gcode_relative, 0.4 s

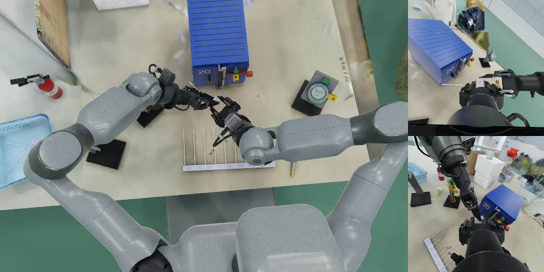R 485 21 221, 64 31 -70, 65 -71 28, 37. L 488 24 223, 6 -74 -67, -72 -49 48, 32. Camera 109 85 1492, 20 -1 -98, -8 -100 0

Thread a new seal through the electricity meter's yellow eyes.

T1 G91 G1 X0.0 Y0.0 Z0.0 A0.0 B0.0 C0.0 S0.2
T2 G91 G1 X-1.0 Y23.1 Z19.9 A0.0 B-1.8 C0.5 S33.4
